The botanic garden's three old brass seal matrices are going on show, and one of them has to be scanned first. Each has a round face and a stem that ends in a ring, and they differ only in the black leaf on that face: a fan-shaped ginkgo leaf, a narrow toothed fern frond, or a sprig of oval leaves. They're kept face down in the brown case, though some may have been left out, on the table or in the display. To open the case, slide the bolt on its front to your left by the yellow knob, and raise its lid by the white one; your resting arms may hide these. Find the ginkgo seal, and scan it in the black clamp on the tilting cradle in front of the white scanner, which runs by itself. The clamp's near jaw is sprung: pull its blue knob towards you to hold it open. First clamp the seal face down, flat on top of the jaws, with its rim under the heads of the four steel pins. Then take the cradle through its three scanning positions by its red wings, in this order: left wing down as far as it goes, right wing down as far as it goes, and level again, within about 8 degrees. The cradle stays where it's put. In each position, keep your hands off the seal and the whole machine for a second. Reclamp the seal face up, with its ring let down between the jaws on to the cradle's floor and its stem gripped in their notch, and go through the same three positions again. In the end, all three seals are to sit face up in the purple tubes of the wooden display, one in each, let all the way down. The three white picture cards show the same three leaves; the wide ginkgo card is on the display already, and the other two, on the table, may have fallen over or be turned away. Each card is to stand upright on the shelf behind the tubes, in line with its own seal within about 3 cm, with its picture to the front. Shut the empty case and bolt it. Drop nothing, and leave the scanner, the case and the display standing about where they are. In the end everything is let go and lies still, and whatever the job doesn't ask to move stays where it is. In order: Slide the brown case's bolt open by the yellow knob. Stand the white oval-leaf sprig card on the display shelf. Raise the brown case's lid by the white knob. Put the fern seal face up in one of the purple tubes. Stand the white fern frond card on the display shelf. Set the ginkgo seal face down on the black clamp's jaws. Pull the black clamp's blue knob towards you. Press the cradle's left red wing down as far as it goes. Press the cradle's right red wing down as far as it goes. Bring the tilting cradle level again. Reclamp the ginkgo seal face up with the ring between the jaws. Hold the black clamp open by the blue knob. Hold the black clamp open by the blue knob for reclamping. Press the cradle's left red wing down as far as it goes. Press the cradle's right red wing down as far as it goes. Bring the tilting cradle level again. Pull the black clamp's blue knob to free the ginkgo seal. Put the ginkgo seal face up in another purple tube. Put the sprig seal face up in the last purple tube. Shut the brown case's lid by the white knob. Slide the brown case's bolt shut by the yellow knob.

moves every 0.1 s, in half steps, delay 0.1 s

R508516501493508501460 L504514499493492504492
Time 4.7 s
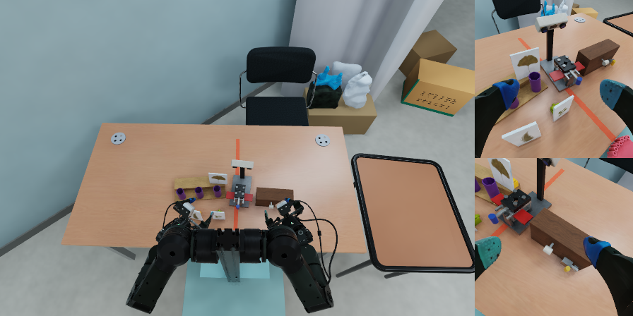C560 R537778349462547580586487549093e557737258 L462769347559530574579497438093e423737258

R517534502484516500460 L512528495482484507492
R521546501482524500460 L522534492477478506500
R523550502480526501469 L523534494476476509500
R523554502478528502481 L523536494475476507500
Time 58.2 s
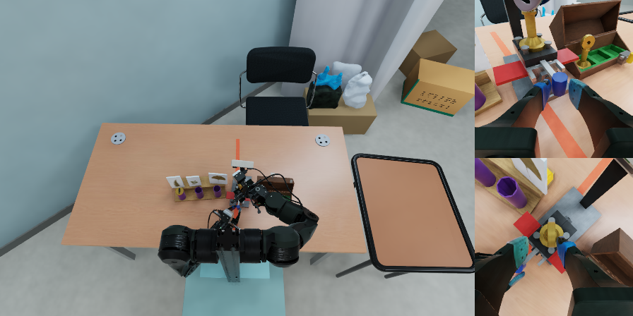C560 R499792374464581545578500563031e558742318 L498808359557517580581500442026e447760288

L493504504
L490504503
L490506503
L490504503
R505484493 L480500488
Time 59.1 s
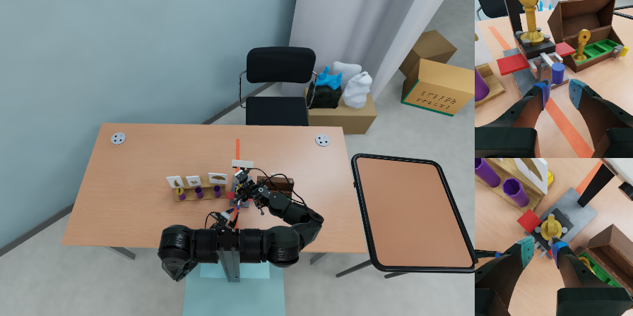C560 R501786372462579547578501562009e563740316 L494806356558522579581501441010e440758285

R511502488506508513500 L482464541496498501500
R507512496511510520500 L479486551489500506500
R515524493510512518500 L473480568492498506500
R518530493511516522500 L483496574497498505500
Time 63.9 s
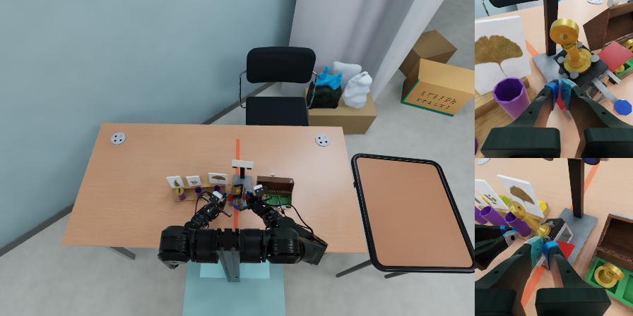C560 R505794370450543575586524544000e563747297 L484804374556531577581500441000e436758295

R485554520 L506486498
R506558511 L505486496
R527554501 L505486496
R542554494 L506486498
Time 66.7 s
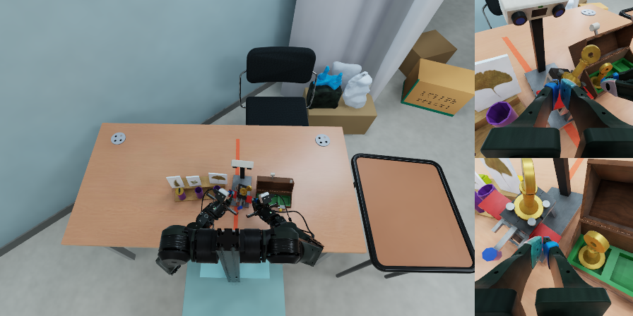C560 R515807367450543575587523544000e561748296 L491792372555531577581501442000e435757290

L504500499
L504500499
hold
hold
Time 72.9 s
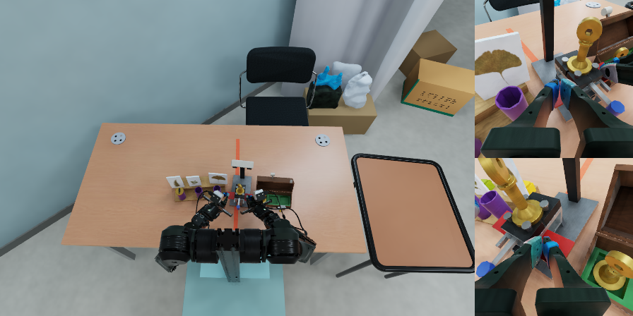C560 R507809371448542575586525545000e556751299 L485799373555531577581501441000e434757292

R503502500
hold
hold
hold
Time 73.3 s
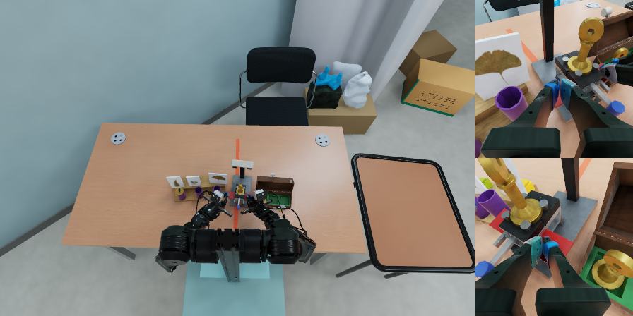C560 R507809371449542575586524545000e557751298 L485799373555531577581501441000e434757291

R505484493 L504502489502500499536
R508468488 L505502478503500497536
R506440485497496497532 L509504464503500497525
R495418491498492494532 L513502459503500497506
R490430500503494500522 L510502471
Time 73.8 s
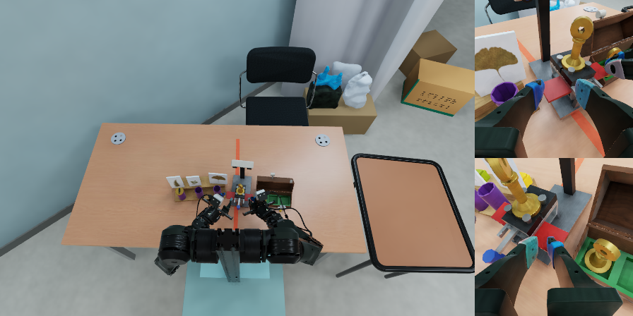C560 R511805368451550572587521544018e561748297 L486799368556528578581501442035e434757289

R483444504498490494505 L511502463503500497500
R482450507488484482500 L515500449507500496500
R477432519491480479500 L519518438505502496500
R475432523494482484500 L516526450505500496500
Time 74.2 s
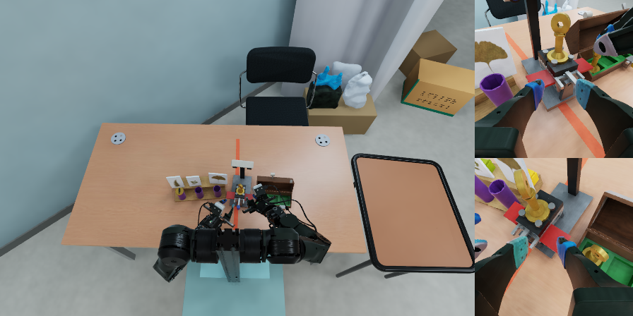C560 R510797367453562563586515549031e566744298 L488799360557523579581501442035e434756284

R479450515498486491500 L510526468
R482458512498488491500 L508524475500500500500
R484462508495488488500 L508518481503500497500
R480458514498488491500 L508520481
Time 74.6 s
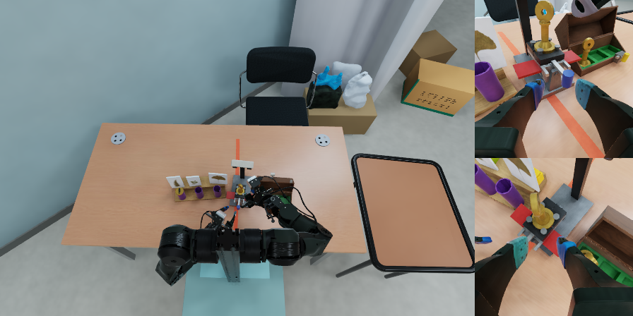C560 R508790369456572554583509555031e567741304 L490803354557520580581501442035e436757281

R480464511501488494500 L506518485
R479470509499490496500 L505512491502500499500
R479472507499490496500 L505512493
R479470509500490497500 L503514495
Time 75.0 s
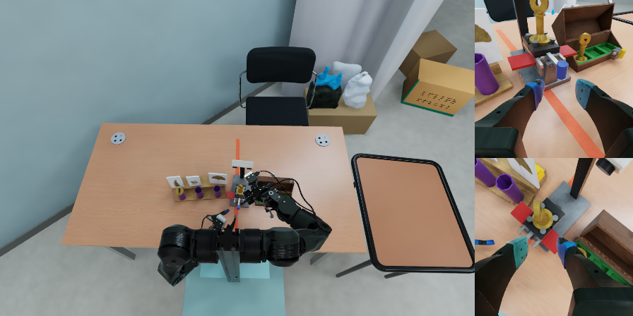C560 R508786370460578548581505559031e567739309 L491806351557518580582500442035e438757281

R481470508500490497500 L503510497
R481472508502492499500 L504508499
R482480507504494502500 L506504501
R483486504504494505500 L504500502
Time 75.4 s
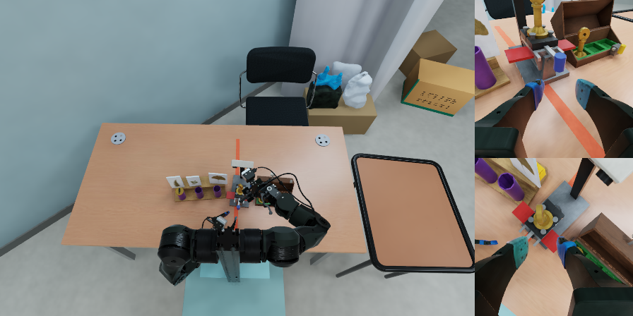C560 R508783371463581545579503561031e566739312 L491808350557519580582500442035e439757282

R484488503504494505500 L504498505
R487488503504496505500 L503500503
R487488503504496505500 L504500502
R490490503
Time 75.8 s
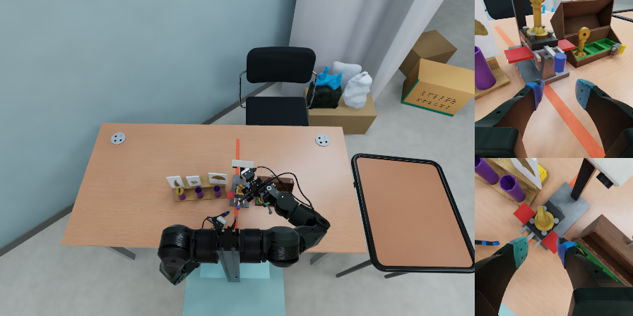C560 R507783371462581544579503561031e566739313 L491808351557519580582500442035e439758282

R493492504
R496496501e496508495
Re496508495
hold
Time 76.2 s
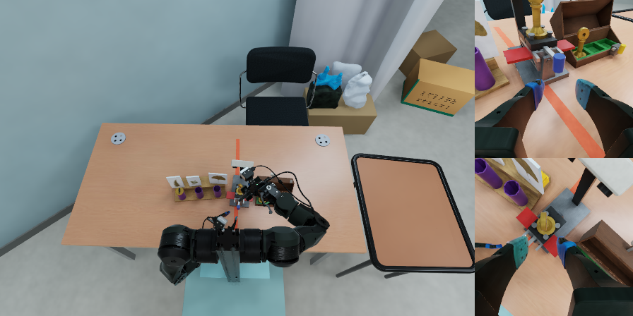C560 R506781372460580545578503563031e565739313 L491808351557518580581500442035e439758282

R500502497
R502502499
hold
hold
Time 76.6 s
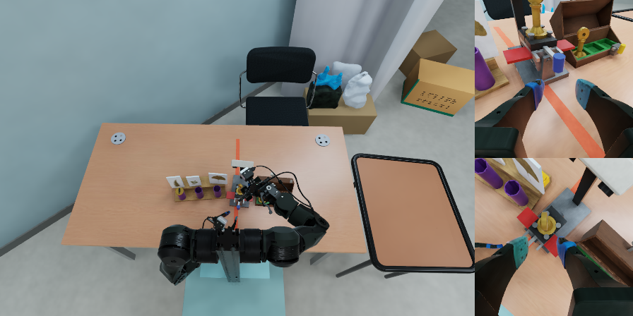C560 R506781371460580545578503563031e565739313 L491808351557519580581500442035e440758282

hold
R492512509502492499500 L507498512
R484522518502482499500 L516498523
R485530520500486500500 L521498529
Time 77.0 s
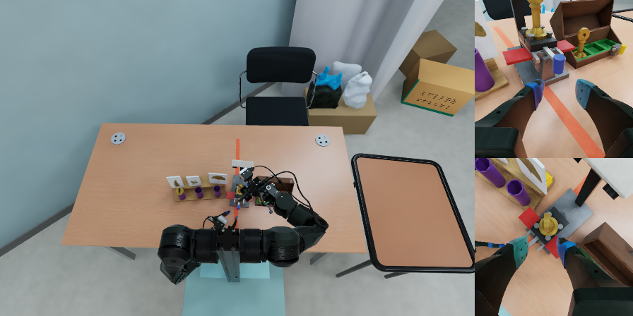C560 R504783371458580543575504566031e564740313 L492808352557518580582500442035e440758283

R489526522 L520502525
R490524516500498497500 L515504519
R490518513 L513504515
R495510509 L508504509
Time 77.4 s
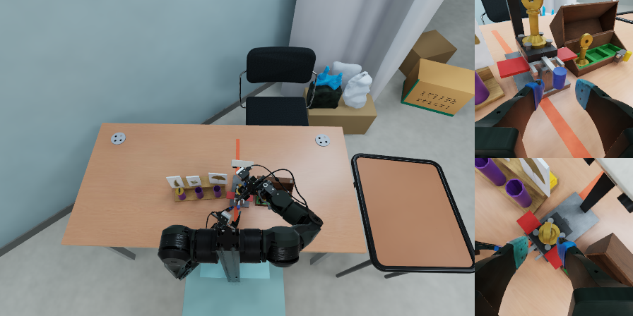C560 R501788375456580541572504570031e561742316 L496808357557518580582501442035e443759287

R499508508 L506504508
R498508510 L506504508
R495510509 L508502509
R493512511 L508504509
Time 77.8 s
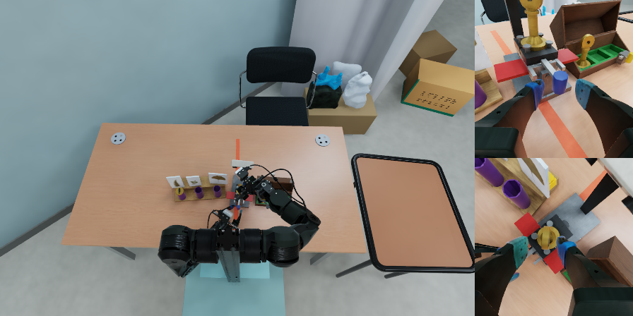C560 R500790376456580541572504570031e559742317 L497808359557518581582501442035e445760289

R495510509 L506504508
R498504507502498499468 L504502505500502500465e496500514
R501500504502498499468 L503502500502502499465e493500511
R501500504502500499482 L499502498501502502479
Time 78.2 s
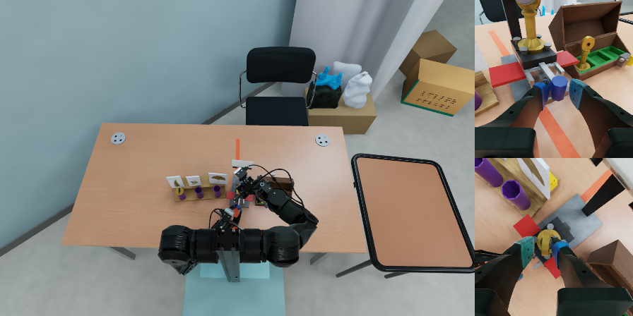C560 R500792377457580542572502570008e558743317 L499808360556517581582500443017e446760291

R497500500500498503492 L500502497498502501483
R497500500498498501492 L500502497498502501484
R496498498501498502492 L500502497500502500484
R496498498
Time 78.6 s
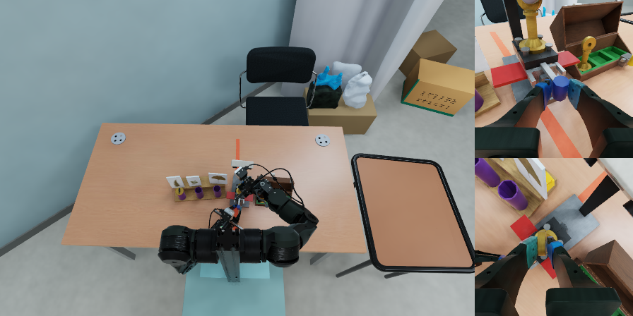C560 R500792377457580541571503570008e558743318 L499808360556517581582500443017e445760291

hold
hold
hold
L500500484
L497500471
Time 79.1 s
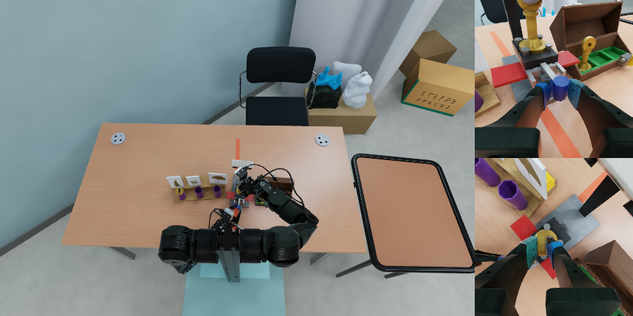C560 R500792377457580541571502570008e558743318 L498808360557517581582500443017e445760291

L495500463
L497500461
R500498497 L500500474
R499498493 L500500487
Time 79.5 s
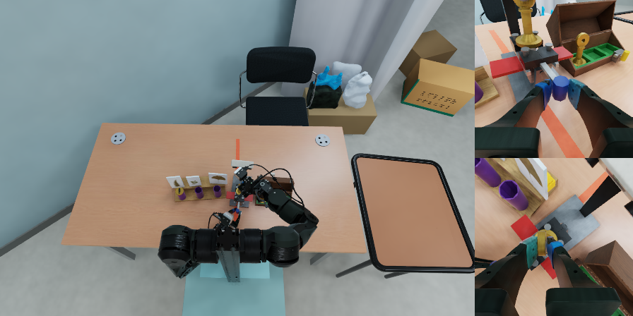C560 R500792377456580541571502571008e558743318 L498808355557517580582501442017e444759288

R501498492 L501502492
R504498492 L501500492
R510502497 L502500493
R513504500 L501500492
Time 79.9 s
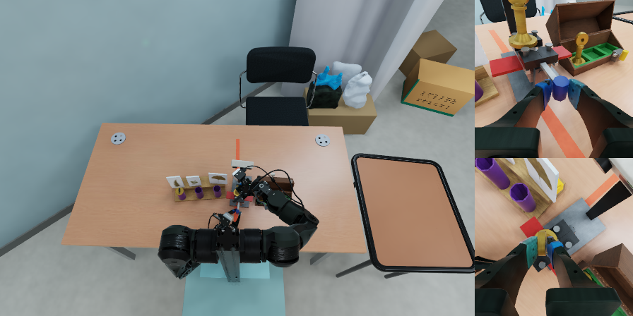C560 R497791375454579541569504572008e558743317 L498808355557517581582501442017e444759287

R513504503 L501500494
R511504501 L502500496
R513490503
R513478503
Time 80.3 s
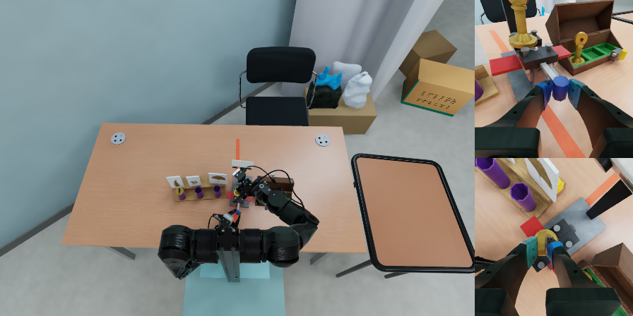C560 R498791374454579541569504572008e558743317 L498808354557517581582501442017e444759287

R505468503498506507492 L503500510
R501462507500510516492 L503500523
R504476507502514519492 L504500533
R503490503501514520492 L505500537
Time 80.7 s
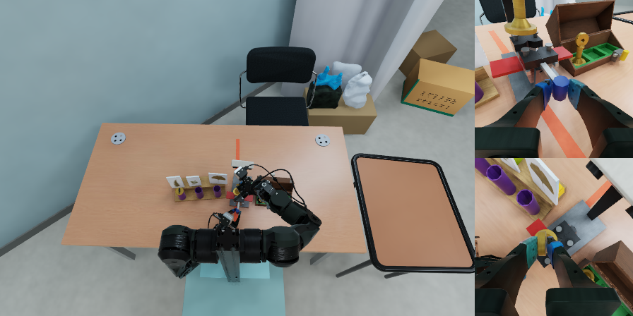C560 R497784375449575543572510568008e560742315 L498808357557517580581501442017e444759289

R505500496497512521492 L503500526500498500518
R506498501499512521492 L501500514500498500518e496500517
R504496502498512520492 L488496492497498500513e479496497
R502498499498512520492 L475490479
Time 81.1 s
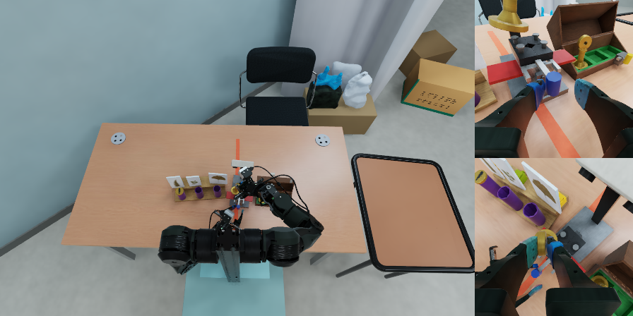C560 R496784374441567546575523562008e561744311 L499808358558517580581500441034e443759290

R503498500499512521492 L464482478488496492530
R504500499498512520492 L460476486479494484530
R506500501498512520492 L465466508475492479517
R504498502498512520492 L472468523471490477500
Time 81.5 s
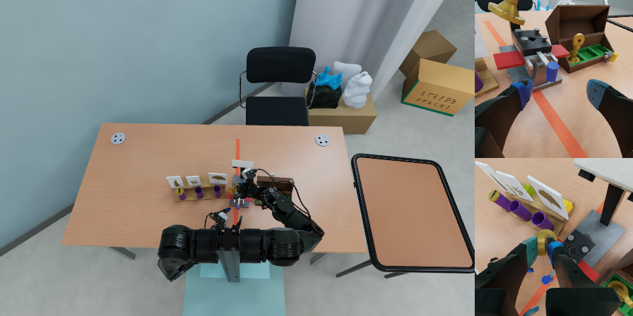C560 R495783374435557550575536556008e562745307 L493805352560523577580484442063e435757285

R504500499498512520492 L477464529473490476500
R503500500498512520492 L476466527473492476500
R502500499498510520492 L478468526471492477500
R503498500499510521492 L478468526471492477500
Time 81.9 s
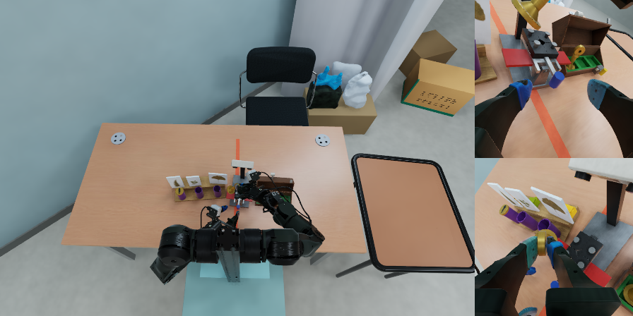C560 R495782373432549555573545550008e561747304 L491800354562529573577461450063e431755283

R499498498498510523492 L479466525473492476500
R499500498498512523492e485516476 L476468525471492477500
R497498500498512523492e483516476 L476470525471494477500
R499498498498512523492 L478468526471494477500
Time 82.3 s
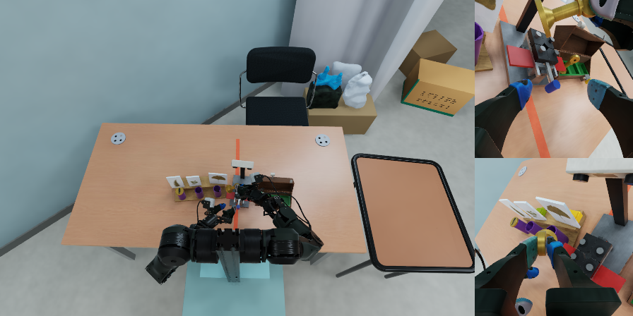C560 R494781373429537560568558544008e560749299 L488794357566534567569436466063e427753282

R499496498499510521492 L478470526471492477500
R499498498499510521492 L477468529474492478500
R497498500498510523492 L476468530472494479500
R497498500498510523492 L476468530471494477500
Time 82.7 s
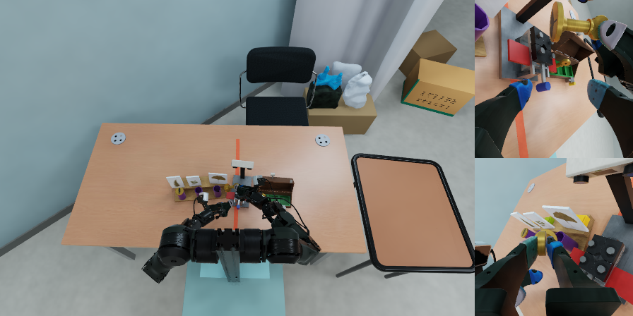C560 R494780373429528565562567540008e557751296 L485791358569537562558421482063e425752283

R499496498498510523492e475516476 L476468530473492476500e520510502
R499496498498512523492e471516474 L476470530474492478500e528516500
R499498498498512523492 L476468530471490474500
R497498497498510523492 L478472526468494474500
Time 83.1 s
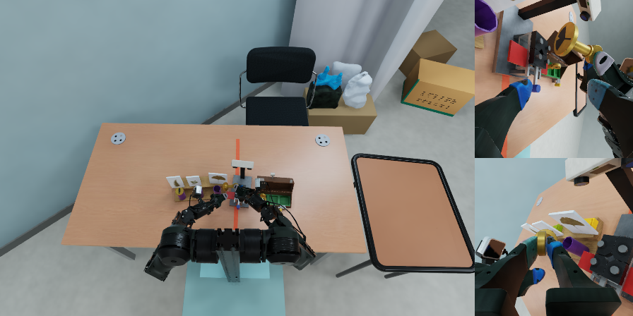C560 R493779372431516570552578534008e553753292 L481786362574540554544410505063e429754284

R497498497498510523492 L475468533470492473500e565528516
R497498497501510523492 L475468533472490472500
R499498498501510523492e465514480 L473470533472490472500
R499498498498510523492e462512479 L476472530473492473500
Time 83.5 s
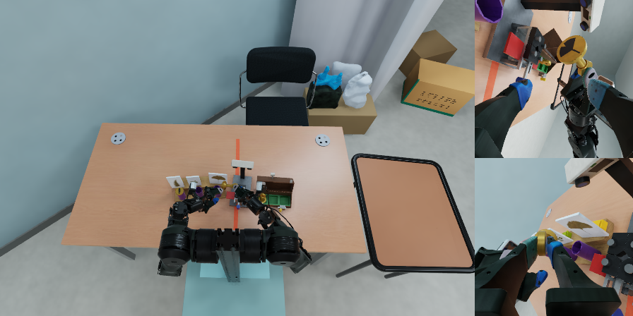C560 R492778372434507575543585531008e550755290 L477782365579539548530408524063e437758286

R499500498499506514492 L485476525484494480500
R500500497499504508492 L488476520486494483500
R500498500499506511492 L488478517483496483500e526506528
R499498498500504513492 L488476520485496481500e527506530
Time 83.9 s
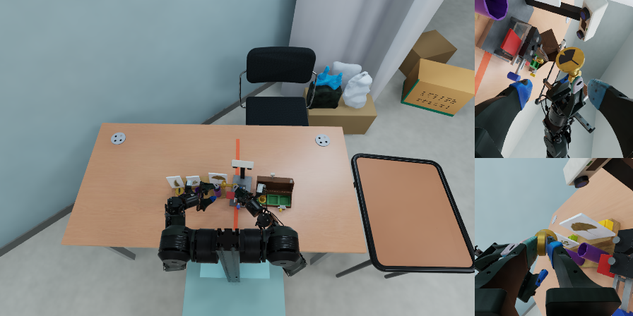C560 R492778372437501578536589528008e545756287 L474780367581537545520410539063e440759291

R499500498499502508492 L491476520489494483500
R500500500499504508492e477506488 L490480516490496485500
R499498498500504510492e471506487 L491480515489496483500
R497498497499504511492 L488478517486496483500e518502529
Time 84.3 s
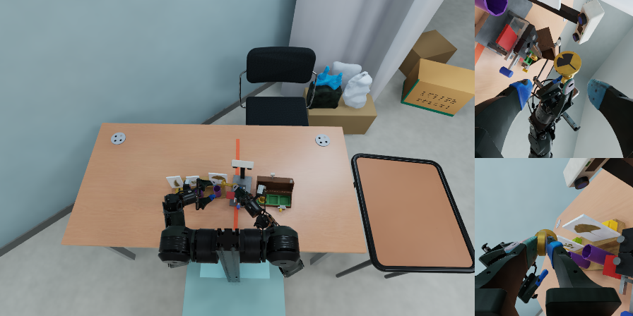C560 R492778372440497580531591527008e543757286 L473778369584534543511413548063e443759295

R500500497499504506492 L491480515491498486500e520502525
L497478515498496488500
L501484507501498494500
L501484507501498494500
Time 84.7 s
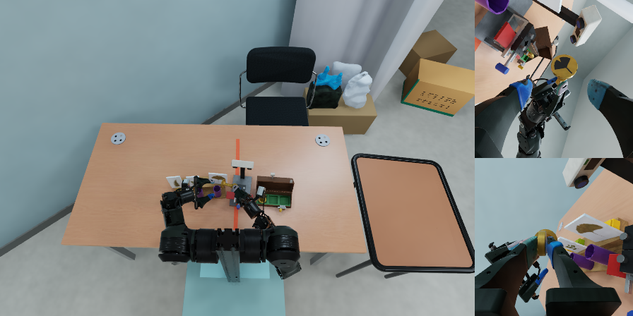C560 R491778372442496581529592525008e540757285 L471778371584534542507416553063e444759298

L501486507502498493500
L501486507502498493500
L499488506
L500492503
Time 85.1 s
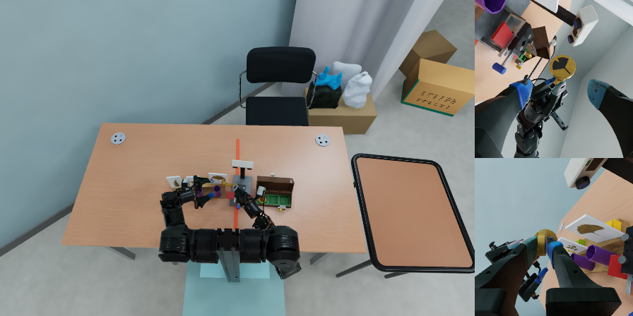C560 R491777372442495581528592526008e540757285 L471777371585532542506415553063e445759298

L501496502
hold
hold
hold
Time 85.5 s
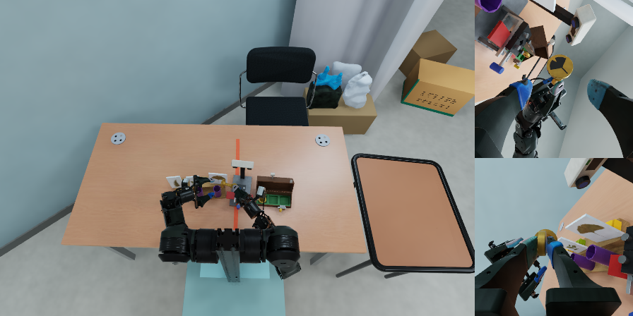C560 R491777371442495581528592526008e540757285 L471776371585531543505415553063e445759298

hold
L512504508
L525510515501502502500
L535512518
L533512515
L526510512
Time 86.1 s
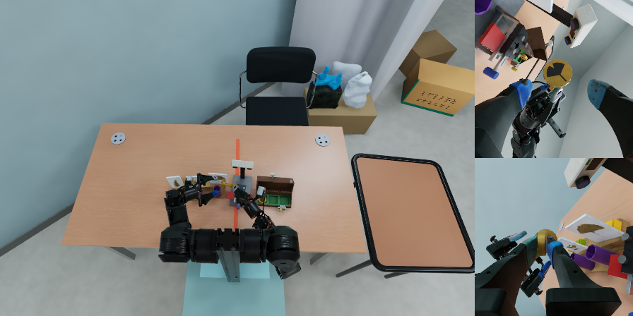C560 R491777371442495581528592526008e540757285 L476777375585530543504415552063e447759301

L520510509
L515508506
L511506504
L511506507
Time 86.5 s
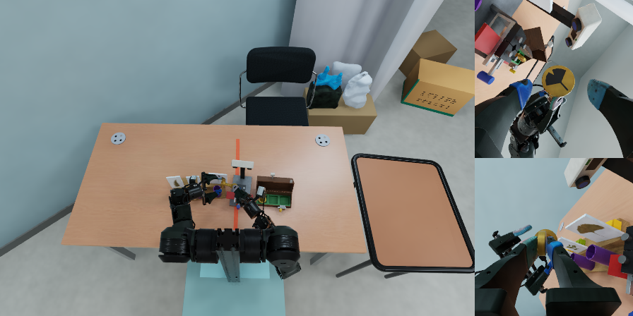C560 R491777371442495581528592526008e540757285 L479778376585530543504415552063e449759302

L515508506
L515508506
L514508504
L507504502500502500460
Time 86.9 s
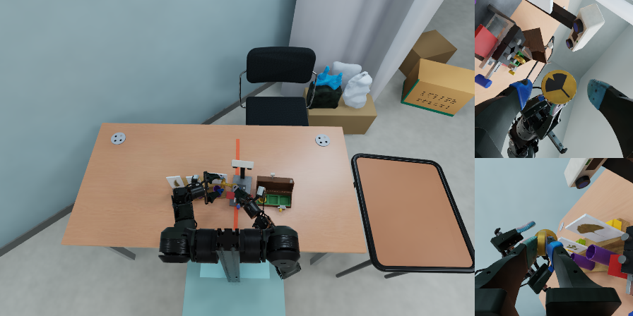C560 R491777371442495581528592526008e540757285 L482779377585531543504415552063e450759303

L503502500500502500460
L500502500500500503460
L500502500500500503461
L500502500501500502461
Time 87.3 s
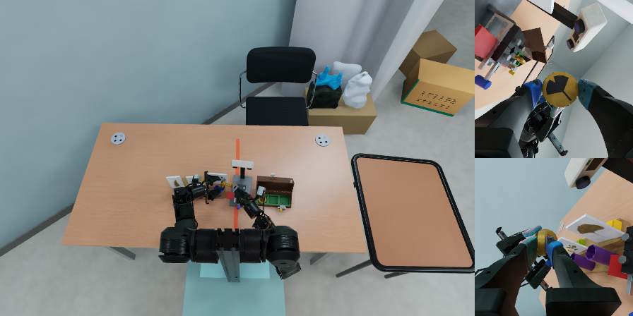C560 R491777372442495581528592526008e540757285 L482779377585531542505415552040e451759303

L500502500501500502461
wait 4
R500502500500500500520
R500502500500500500520
R500502500500500500515
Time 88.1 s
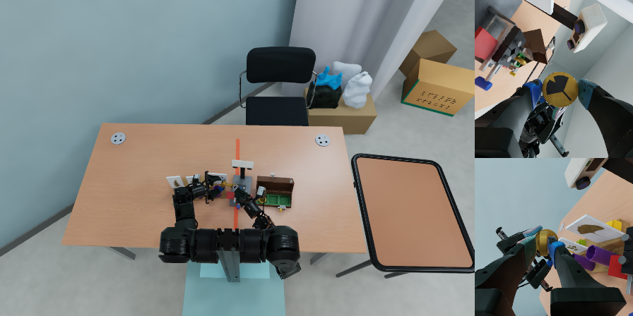C560 R491777372442495581528592526019e540757285 L482780378585532542506415552040e451759303

L502496499
L502496499
hold
hold
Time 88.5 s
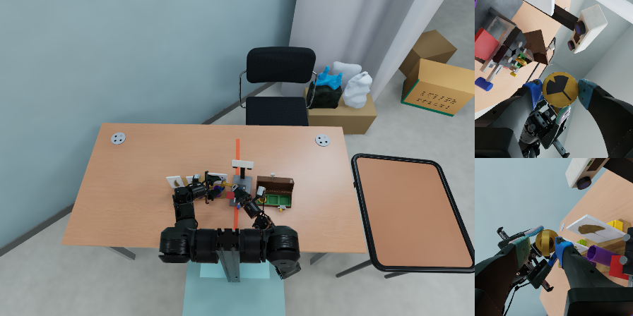C560 R491777371442495581528592526027e540757284 L482780378585532542506415552040e451759303

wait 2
R511500485
R524500470
R533514455505500491509 L504500499509506508490
R536526450509504480509 L509502498517510517490
R524534460513506471505 L512502498522512523490
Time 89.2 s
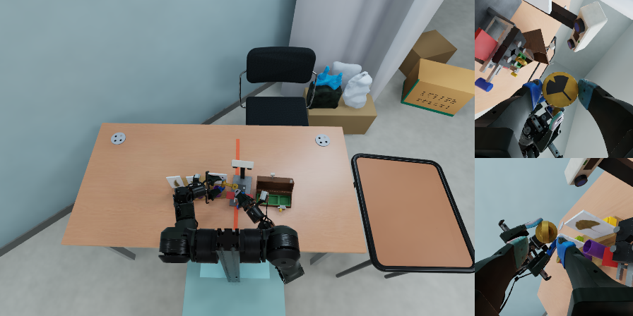C560 R495779365442495581531590529033e542756280 L483780377585532541509413549040e450759303

R511536473516506469500 L511502501526512525490
R507532484514506473500 L512504498527512527490
R504528486511504478500 L512504498527512527490
R505526488509504480500e514498507 L512504498527512527490
